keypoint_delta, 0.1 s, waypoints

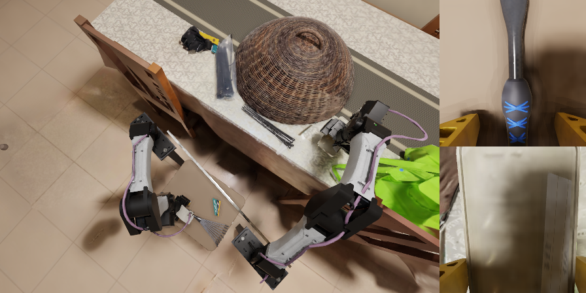R 440 742 220, 20 96 21, 72 0 -69, 77. L -185 1103 -56, 31 93 -19, -54 1 -84, 59. Camera 809, 0 97 24, 100 0 0

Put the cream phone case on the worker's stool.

R499501501507499494492500507 L500500500502500503497500495
